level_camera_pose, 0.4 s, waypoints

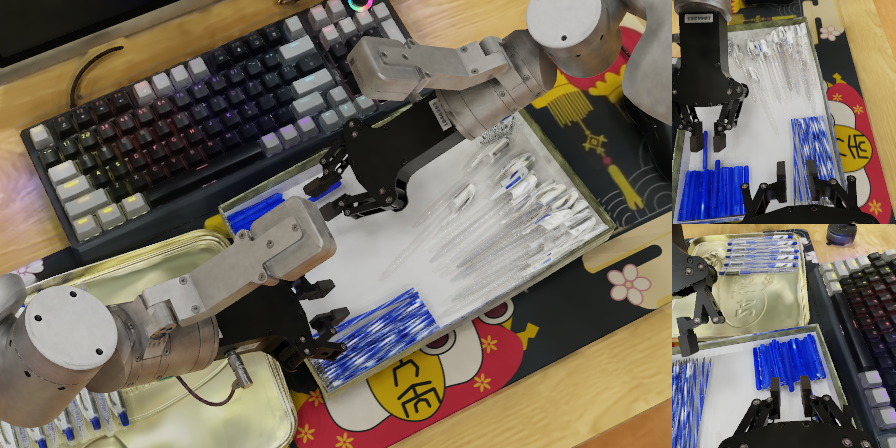R -8 775 370, -79 51 -34, -39 0 92, 19. L -10 748 259, 67 64 37, 47 2 -88, 19. Camera 828, 0 91 40, 100 0 0
R498694342421551466461500592019 L497687315567564537547502412019

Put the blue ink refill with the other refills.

R500689343421551466461500592020 L497685315567564537547501412020
